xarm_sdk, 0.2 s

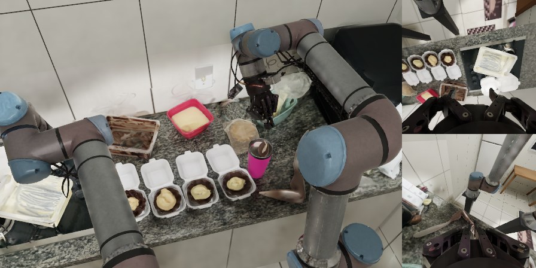R 401 -159 305, -58 -19 -79, -46 88 13, 10. L 419 492 349, 34 -6 -94, 17 98 0, 88. Camera -294 231 1214, 61 -15 -78, -23 -97 0
right.set_servo_cartesian([401.0, -158.8, 305.1, 170.8, -36.4, -146.7])
right.set_gripper_position(100)
left.set_servo_cartesian([418.7, 492.2, 349.4, 179.8, 19.9, 170.0])
left.set_gripper_position(850)

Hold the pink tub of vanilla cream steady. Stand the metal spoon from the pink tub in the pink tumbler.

right.set_servo_cartesian([400.8, -159.8, 240.2, 170.7, -36.7, -146.6])
right.set_gripper_position(1)
left.set_gripper_position(848)
